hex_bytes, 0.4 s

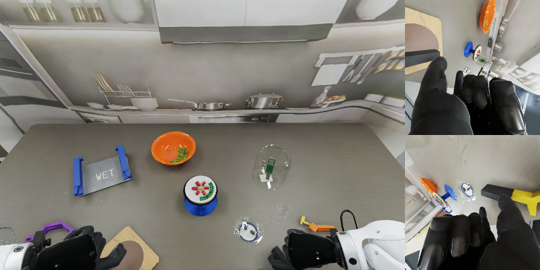R 218 637 189, -9 99 15, 97 12 -19, 38, tips -25 -128 178, -27 -183 178, -13 -137 112, 1 -131 102, 13 -132 90. L -231 555 183, 20 88 42, 96 -26 9, 41, tips -6 127 185, -7 182 183, 2 139 117, 13 138 106, 27 128 86. Camera 696, 0 70 71, 100 1 0

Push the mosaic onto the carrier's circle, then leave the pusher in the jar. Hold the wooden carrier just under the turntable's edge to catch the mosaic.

8167FA8018068084758EC80080080080080080080080080080080080080080080080980080C76A805B8A8B7800800800800800800800800800800800800800800800
